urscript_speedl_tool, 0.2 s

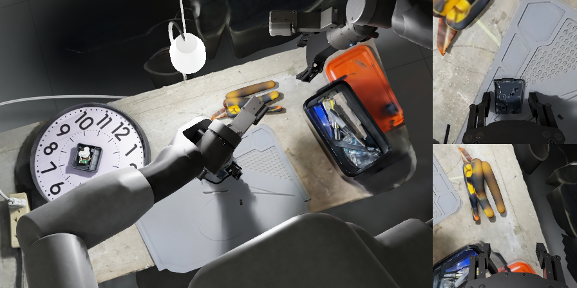R 178 1125 424, -33 94 1, 4 0 100, 65. L 14 1226 222, 6 100 7, 78 0 -62, 56. Camera 1243, 0 98 21, 100 0 0

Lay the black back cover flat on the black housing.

speedl(in_tool([0.000, 0.000, 0.000, 0.00, 0.00, 0.00]), a=5) # right
rq_move(23) # right
speedl(in_tool([0.001, 0.006, 0.000, -0.02, 0.00, -0.01]), a=5) # left
rq_move(55) # left
